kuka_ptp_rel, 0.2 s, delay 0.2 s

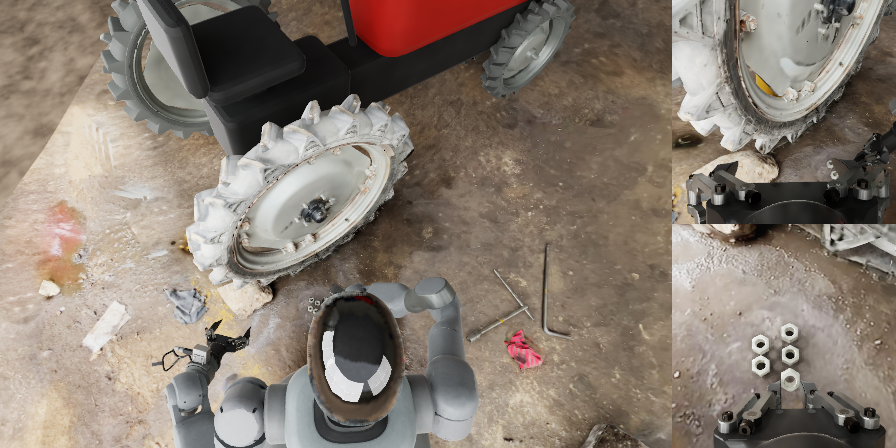R joints 0 78 -90 60 77 -20 3, 466 54 33, 23 39 -89, 87 -50 0, 18. L joints 110 -81 -75 -135 -13 35 46, 291 335 380, 77 -22 -60, -25 -97 3, 97. Camera -99 35 1645, 51 -2 -86, -2 -100 1

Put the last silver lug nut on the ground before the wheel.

R: PTP_REL {A1 -0.61, A2 0.54, A3 -0.12, A4 -1.39, A5 -0.25, A6 0.48, A7 -0.57}
R: GRIP(0.0)
